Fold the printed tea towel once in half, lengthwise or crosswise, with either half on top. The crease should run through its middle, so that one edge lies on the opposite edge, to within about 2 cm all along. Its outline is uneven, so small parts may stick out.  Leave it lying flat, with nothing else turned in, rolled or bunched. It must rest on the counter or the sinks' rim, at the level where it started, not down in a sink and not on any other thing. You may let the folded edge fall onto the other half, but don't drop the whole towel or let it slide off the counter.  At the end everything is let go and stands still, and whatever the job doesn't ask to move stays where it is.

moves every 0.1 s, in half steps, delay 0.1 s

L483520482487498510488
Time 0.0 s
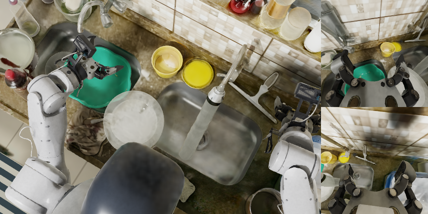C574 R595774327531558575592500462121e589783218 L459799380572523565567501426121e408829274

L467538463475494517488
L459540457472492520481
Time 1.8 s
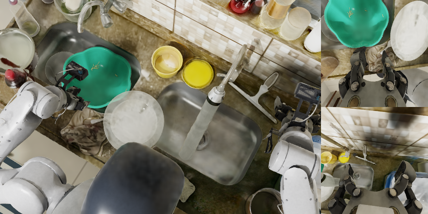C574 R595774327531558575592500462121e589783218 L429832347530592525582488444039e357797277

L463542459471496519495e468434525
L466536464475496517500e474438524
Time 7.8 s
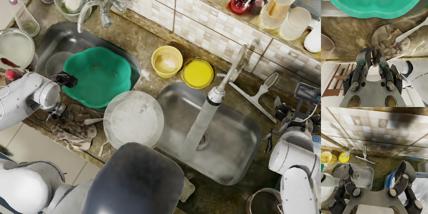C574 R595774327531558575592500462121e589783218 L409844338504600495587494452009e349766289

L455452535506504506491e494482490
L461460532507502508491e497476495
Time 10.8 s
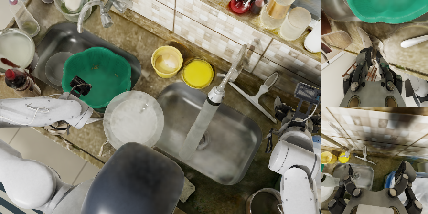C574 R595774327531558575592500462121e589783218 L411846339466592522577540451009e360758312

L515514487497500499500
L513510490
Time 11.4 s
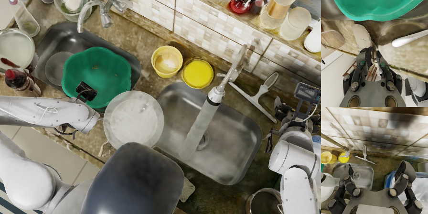C574 R595774327531558575592500462121e589783218 L415849335467592520577539449009e364758317

L511504496497498495500
L510504497
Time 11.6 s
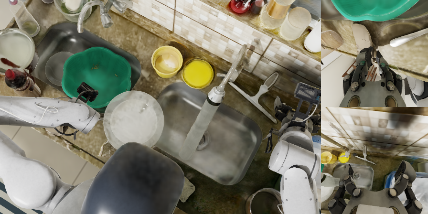C574 R595774327531558575592500462121e589783218 L416850334468593519578537449009e364758317

L504502500
hold
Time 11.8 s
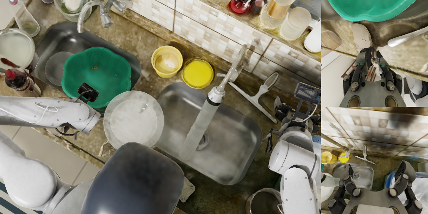C574 R595774327531558575592500462121e589783218 L417850334469593518578536449009e364759317

hold
hold
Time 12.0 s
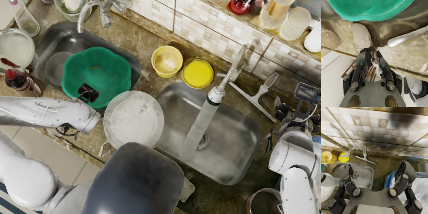C574 R595774327531558575592500462121e589783218 L417850334469593518578536449009e364759317

hold
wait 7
L505498497497500495515
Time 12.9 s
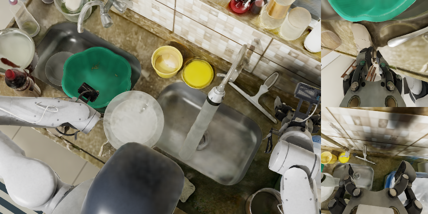C574 R595774327531558575592500462121e589783218 L417850334469593518578536449009e364759317

L510496494494500490515
L517478490489500481520
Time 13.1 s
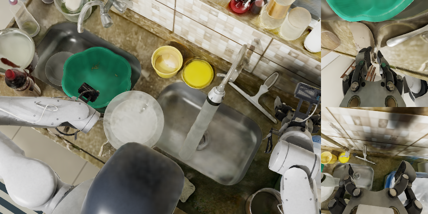C574 R595774327531558575592500462121e589783218 L418850334471594517579533448018e363759316

L524460486485500474512
L521430493486498471512
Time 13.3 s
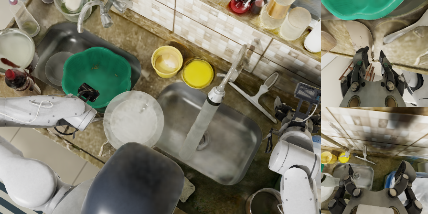C574 R595774327531558575592500462121e589783218 L420847332478597511581524446030e360758312

L516410496483498470507
L509440504495498482500
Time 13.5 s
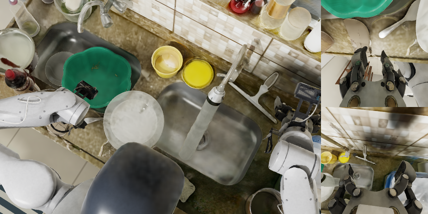C574 R595774327531558575592500462121e589783218 L422840330488599504583512445037e356757306

L503480510503498494500e491514484
Le498512497
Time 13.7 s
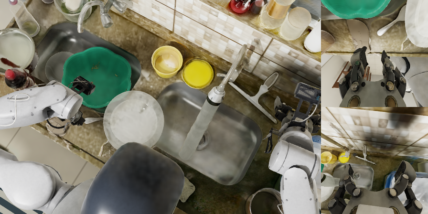C574 R595774327531558575592500462121e589783218 L422835331493600503584507446039e354757302

hold
hold
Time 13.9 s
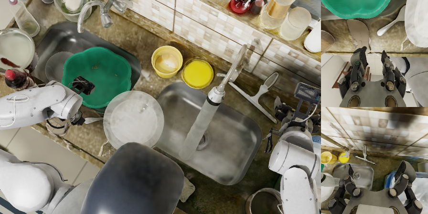C574 R595774327531558575592500462121e589783218 L423835331494600503584507446039e354758302

hold
hold
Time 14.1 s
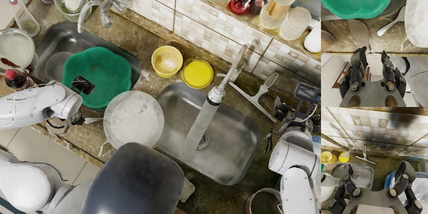C574 R595774327531558575592500462121e589783218 L422835331494600503584507446039e354758302

hold
hold
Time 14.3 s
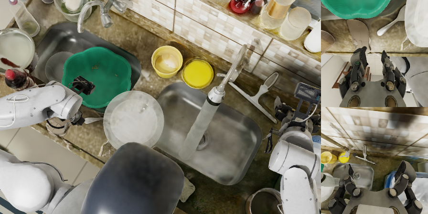C574 R595774327531558575592500462121e589783218 L422835331494600503584507446039e354758301

hold
hold
